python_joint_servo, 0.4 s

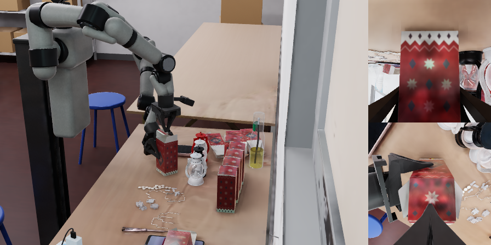R joints -97 19 -107 -80 105 52 -2, 400 -81 171, 1 0 -100, 73 -68 1, 0. L joints -44 34 -90 -101 -124 2 -27, 394 -77 68, 61 -59 -54, 69 73 -3, 58. Camera 880 -1660 850, -24 90 -37, 97 25 0
right.servo_j([-1.689, 0.331, -1.864, -1.404, 1.837, 0.908, -0.038])
right.gripper.move(0.000)
left.servo_j([-0.777, 0.587, -1.575, -1.765, -2.171, 0.032, -0.464])
left.gripper.move(0.058)

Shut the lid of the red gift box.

right.servo_j([-1.667, 0.347, -1.894, -1.430, 1.841, 0.863, 0.000])
left.servo_j([-0.779, 0.586, -1.572, -1.769, -2.166, 0.029, -0.467])
left.gripper.move(0.053)
